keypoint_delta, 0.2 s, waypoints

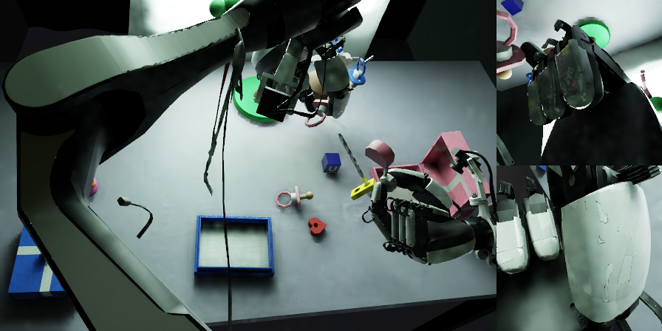R 267 525 338, -67 -11 73, 73 -24 64, 9, tips 16 89 75, 15 53 79, 21 74 13, 40 72 5, 56 71 -7. L 170 482 439, 75 66 -9, -45 60 66, 40, tips 25 -102 79, 27 -36 82, 20 -73 15, 36 -72 4, 53 -71 -8. Camera 702, 9 83 55, 99 -11 0

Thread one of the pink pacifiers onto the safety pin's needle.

R486511505505488501492493490t500500500i500500500 L500500500518476474482524527
